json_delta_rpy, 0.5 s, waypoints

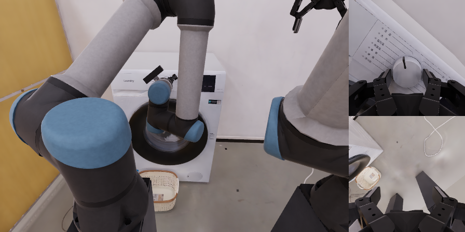R 337 -257 1063, 2 -1 -100, -67 -74 -1, 85. L 604 188 805, 97 0 -24, 15 -78 61, 54. Camera -211 109 1114, 85 4 -52, 5 -100 0

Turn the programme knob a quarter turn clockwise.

{"right": {"position": {"x": 0.0, "y": 0.0, "z": -0.1}}, "left": {"position": {"x": 0.5, "y": 0.1, "z": 0.1}, "rotation": {"roll": -0.2, "pitch": 0.0, "yaw": 0.1}, "grip": 0.67}}
